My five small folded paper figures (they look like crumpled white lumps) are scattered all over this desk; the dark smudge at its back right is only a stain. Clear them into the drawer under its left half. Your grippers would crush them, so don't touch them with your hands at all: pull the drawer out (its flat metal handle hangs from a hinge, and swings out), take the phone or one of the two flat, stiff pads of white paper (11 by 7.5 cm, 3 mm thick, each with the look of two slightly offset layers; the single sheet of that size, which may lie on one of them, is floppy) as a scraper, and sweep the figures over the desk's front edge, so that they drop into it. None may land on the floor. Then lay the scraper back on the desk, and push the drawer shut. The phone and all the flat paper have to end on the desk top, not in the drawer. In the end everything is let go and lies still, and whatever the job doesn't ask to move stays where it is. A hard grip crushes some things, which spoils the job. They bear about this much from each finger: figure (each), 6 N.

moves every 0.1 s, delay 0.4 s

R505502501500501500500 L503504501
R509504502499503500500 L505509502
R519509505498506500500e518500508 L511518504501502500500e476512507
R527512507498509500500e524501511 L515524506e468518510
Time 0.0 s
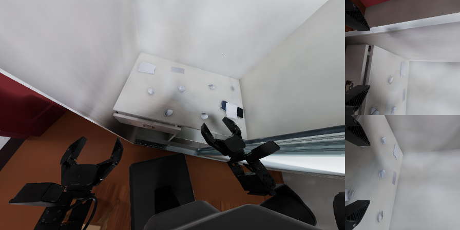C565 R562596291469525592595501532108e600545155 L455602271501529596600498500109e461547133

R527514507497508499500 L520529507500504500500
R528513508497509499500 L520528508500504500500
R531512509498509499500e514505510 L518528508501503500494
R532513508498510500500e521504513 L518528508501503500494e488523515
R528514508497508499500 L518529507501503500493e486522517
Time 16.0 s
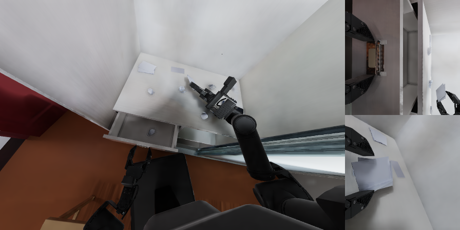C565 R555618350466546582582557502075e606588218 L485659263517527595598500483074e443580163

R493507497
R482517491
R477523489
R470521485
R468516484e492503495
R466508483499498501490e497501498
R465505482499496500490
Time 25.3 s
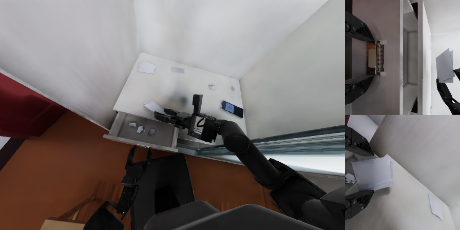C565 R503618302422545543563557553075e615583217 L485659263517527595598500483074e443580163

R532499517500511500490
R533499516500511501490
R533499516500511501490
R533501517499511500490
R533501517499512500490
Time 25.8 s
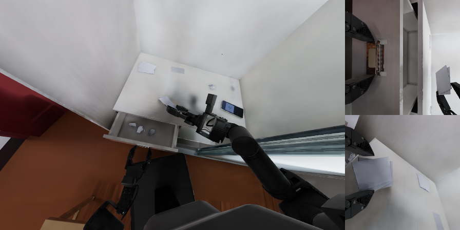C565 R521618312433546559573556539075e617580209 L485659263517527595598500483074e443580163

R533500517500512500490
R533501516500511500490
R534501517500511500490
R534501517500512500490
R533501517500512500490
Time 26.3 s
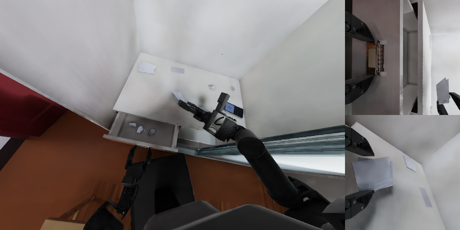C565 R537618320445545571579557524075e617579204 L485659263517527595598500483074e443580163

R533501517500511500490
R534500517500511500490
R534499518500512500490
R533499518500512500490
R532499518500511500490
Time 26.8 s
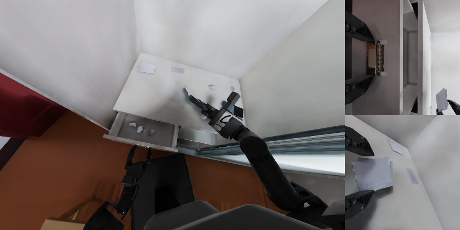C565 R553618329460545580582557509075e615580201 L485659263517527595598500483074e443580163

R533499518500511500490
R533499518500511500490
R533499517500511501490
R533499518501511501490
R534499518501511500490
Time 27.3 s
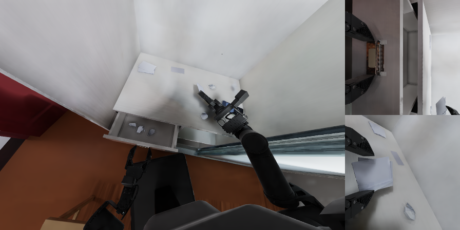C565 R570618337477546586582556492075e612582202 L485659263517527595598500483074e443580163

R533499517500511500490
R533498518500511500490
R533499518500511500490
R530499516500510500490
R520498511501506501490
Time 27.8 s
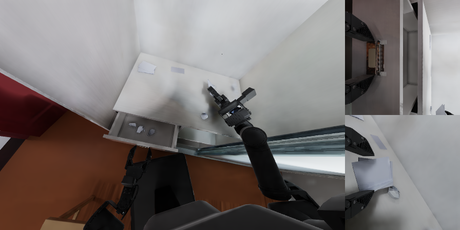C565 R585619345491545589580557479075e609584205 L485659264517527595598500483074e443580163

R516498509501505501490
R517500508500505500490
R516500508500505500490e504499509
R513499507500504500490e505498508
R509500505500503500490
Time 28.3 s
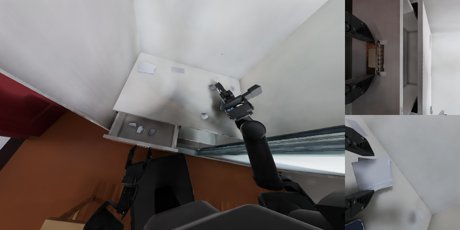C565 R600618353506545589575557466075e607587211 L485659264517527595598500483074e443580163

R508499504
R508500504500503500490
R508500504
R507499504500502500490
R506500503500502500490
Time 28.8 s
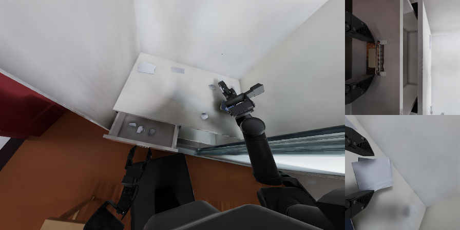C565 R606618356512545588572557461075e607587214 L485659264517527595598500483074e443580163

R504499502
R502500500
hold
hold
R497504500
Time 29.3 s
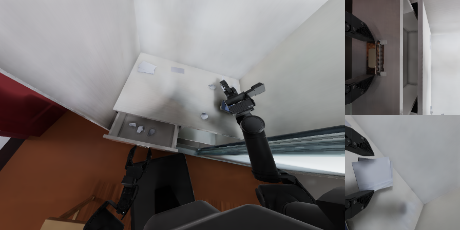C565 R609618357515545588571557458075e607587216 L485659264517527595598500483074e443580163

R493508501
R482516502
R475521504
R468520504
R465514505e490504509
R463506505500498501490e496502510
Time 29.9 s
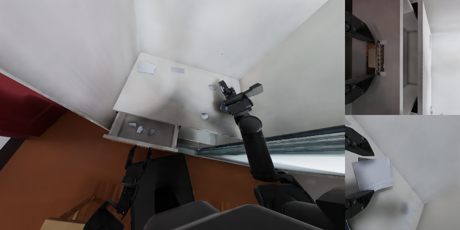C565 R608620358516545588571556458075e605588217 L485659264517527595598500483074e443580163

R461502504500495500490
R462500502500493500490
R462501501500491500490
R461500500500490500490e507498506
R461501498499490500490e508497506
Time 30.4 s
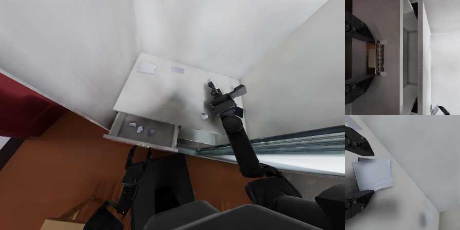C565 R592627360514545588571557459075e600591220 L485659264517527595598500483074e443580163

R461501496499489500490
R461501495500489500490
R462501493500490500490
R461501492499490500490
R462501491499489500490
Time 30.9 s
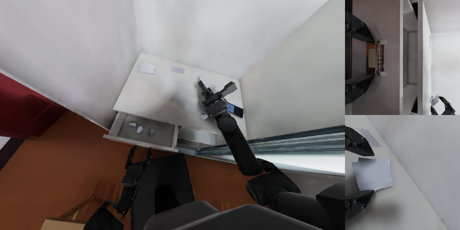C565 R576627360503545589576557469075e601590222 L485659264517527595598500483074e443580163

R462501490500489500490
R463501488500489500490
R463501487500489500490
R464501485500490500490
R464501484499490500490
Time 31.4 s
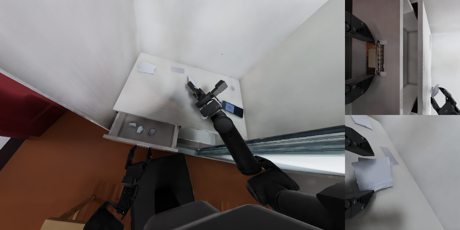C565 R555627357485545588581557485075e601590224 L485659264517527595598500483074e443580163

R465501483499489500490
R466501482500489500490
R466501480500489500490
R467501479500489500490
R469501478500489499490
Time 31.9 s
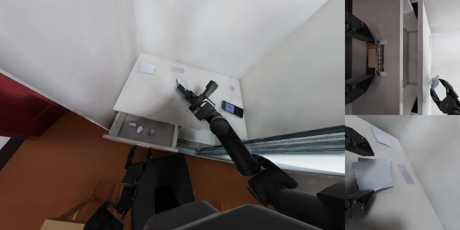C565 R538627351470545584582557499075e601590224 L485659264517527595598500483074e443580163

R469501476499489499490
R469501476499489500490
R471501475500489500490
R472501473500488500490
R473501472499488500490
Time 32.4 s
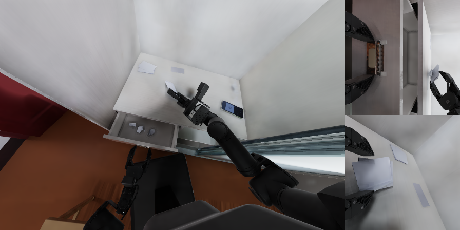C565 R522627341455545577581557515075e602590224 L485659264517527595598500483074e443580163

R475501471499489500490
R475501470500489500490
R476501470500488500490
R478501468500488500490
R479501467500488499490
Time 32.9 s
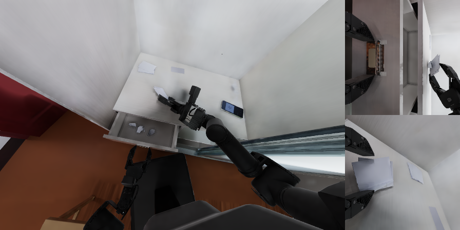C565 R507627329441545566577557530075e604589225 L485659264517527595598500483074e443580163

R480501466500488499490
R482501466500488500490
R484501465499488500490e504498497
R485501465499488500490
R487501464500488500490
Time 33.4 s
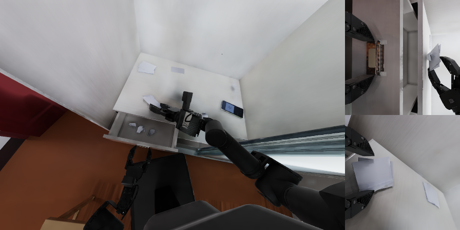C565 R496627314428545553569557545075e607588225 L485659264517527595598500483074e443580163

R488502463500488499490
R489501463500488499490
R503487472500495500490
R516472482499502500490
R528476492500508500490
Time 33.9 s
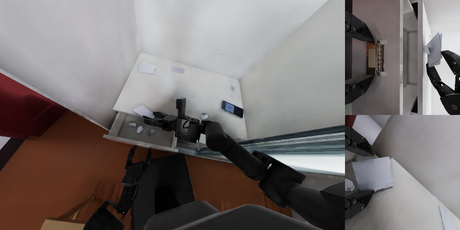C565 R488627298419545537558557558075e610586225 L485659264517527595598500483074e443580163

R534488499501511500490
R536498499499512499490
R536499500499513500490e515484466
R536500501499514500490e512484464
R537502499499514500490
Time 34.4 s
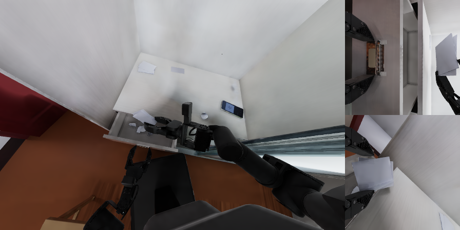C565 R494619289419545538558557558075e617582220 L485659264517527595598500483074e443580163

R537501499499514500490
R538502499499514499490
R537502500499514499490
R537502500499514500490
R537501500499515500490
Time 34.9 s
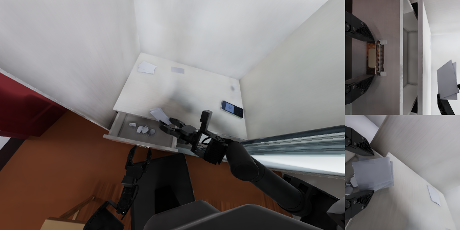C565 R512618290431545556571557542075e624573204 L485659264517527595598500483074e443580163

R537501500499515500490
R536501500499515500490
R537501501499515500490e491488472
R536500501500515500490
R537500501500515500490
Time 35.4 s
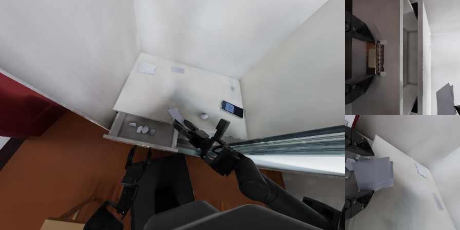C565 R531618292448545572579556522075e626565191 L485659264517527595598500483074e443580163

R537502501499515500490
R538503501499515500490
R538502501500515500490
R538502501500514500490
R538501501499514500490
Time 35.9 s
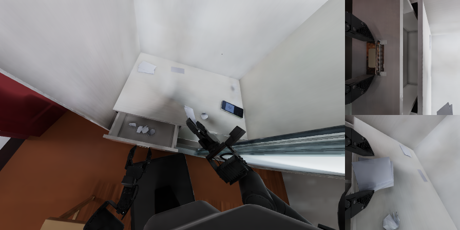C565 R549618293468545583582557501075e622560179 L485659264517527595598500483074e443580163

R538501502499515500490
R534500502500514500490
R523501501500509500490
R519501500500506500490
R519501500500507500490
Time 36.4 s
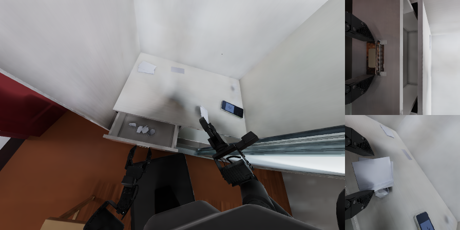C565 R566618294488545588580557482075e618557172 L485659264517527595598500483074e443580163

R518501500499507500490
R514501501499505500490
R512499502500504500490
R510498501501504500490
R509499501500503500490
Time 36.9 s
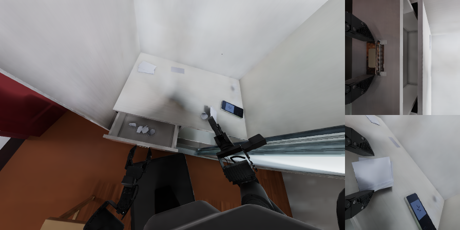C565 R579618294504545589576557468075e613557169 L485659264517527595598500483074e443580163

R508500500500503500490
R508499501500503500490
R508500501500503500490
R505500501
R502500500e504500503
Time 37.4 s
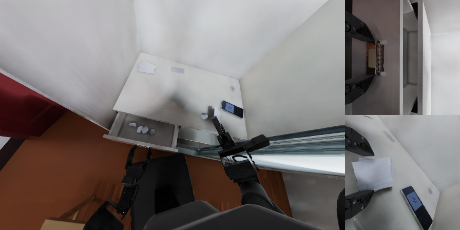C565 R585618295510546589573557463075e612557168 L485659264517527595598500483074e443580163

Re504500503
hold
hold
hold
R496504501
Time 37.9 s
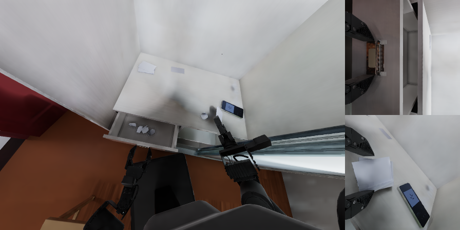C565 R587618295512545588572557461075e612558168 L485659264517527595598500483074e443580163

R492508502
R484516504
R479521506
R472519507
R469514508e487525516
R466507508500498501490e496521519
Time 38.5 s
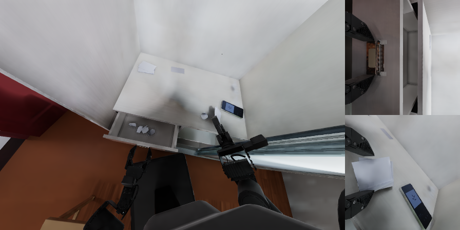C565 R585621295512545588573557461075e611560169 L485659264517527595598500483074e443580163

R463501509501494500490
R462501506500491500490
R463502504500489501490
R463501502500487500490e512505516
R463502500499487500490e513505516
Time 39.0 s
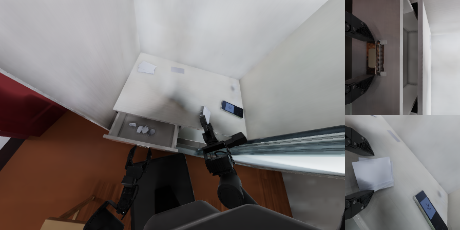C565 R571627299511545589573557462075e605571175 L485659264517527595598500483074e443580163

R462502499499487500490
R461501497499487500490
R462501494500487500490
R462501493500488500490
R464501492499488500490
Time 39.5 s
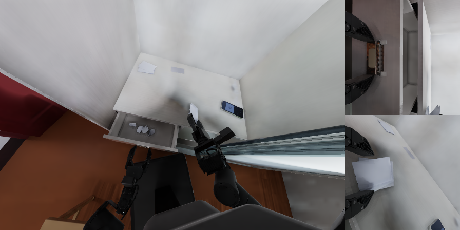C565 R552627301493545589579557478075e608574181 L485659264517527595598500483074e443580163

R464501491499488500490
R464501489500488500490
R464501487500488501490
R466501486500488500490
R466501486500488500490
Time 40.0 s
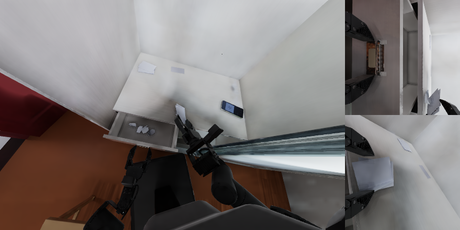C565 R536627299476545586582556493075e609576186 L485659264517527595598500483074e443580163

R466501484499488500490e496504503
R468500483500489500490e495504502
R468500481500490500490
R468500480500490500490
R471495484500490500490
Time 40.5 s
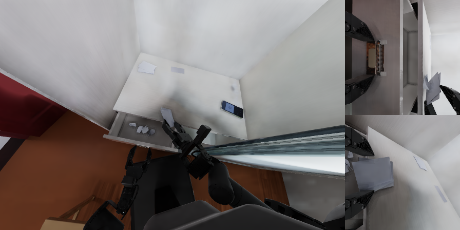C565 R516627292457545578582557512075e609579190 L485659264517527595598500483074e443580163

R475491488501490499490
R488480505504493496490
R499473517506496494490
R504479530509497492490
R506492535510496491490
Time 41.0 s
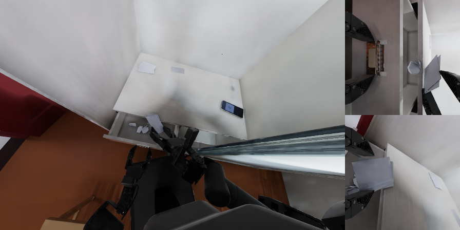C565 R501627283444546569579556527075e608581193 L485659264517527595598500483074e443580163

R508501538511496489490
R508505537511496489490e498507524
R507506536511496489490e497506523
R507506536510496489490
R504502523506497493490
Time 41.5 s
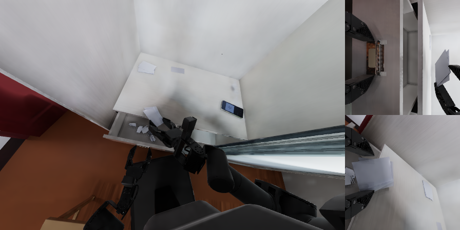C565 R501621292444546569582543538075e609584202 L485659264517527595598500483074e443580163

R504502521506498494490
R504504521506497493490
R505505521506497493490
R503501513504498496490
R502502510503499497490
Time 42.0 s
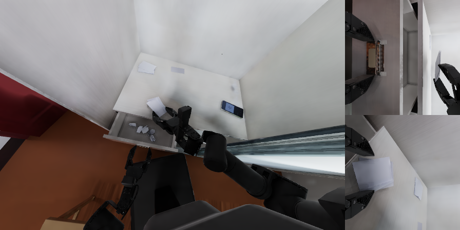C565 R504624308447544572585521549075e608587214 L485659264517527595598500483074e443580163

R501502510503499497490
R502502511503499497490
R501501509503498497490
R501502508502498497490
R501502507502499497490
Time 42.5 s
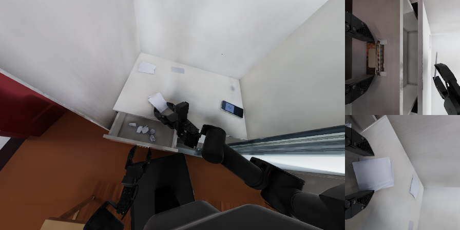C565 R506625315449543574584509553075e608587220 L485659264517527595598500483074e443580163

R502501507502499498490
R502502506502499498490
R501501505
hold
hold
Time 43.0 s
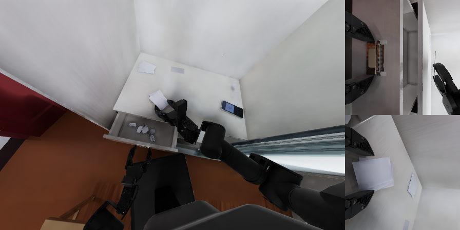C565 R506626320449543575583502555075e608587223 L485659264517527595598500483074e443580163

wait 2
R500503499 L501500505
R500506500 L502500510
R500513499 L504499523
R500517499 L505499531
R500515499 L506499536
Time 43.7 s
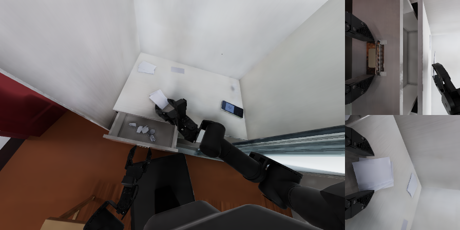C565 R507627322449542575583500556075e608587225 L485659264517527595598500483074e443581163

R500509499 L506500536
R499503499500500500520 L506500537
R499501499500500500520 L506500536
R500500500500500500518 L506500536
R500500500500500500508 L506500536
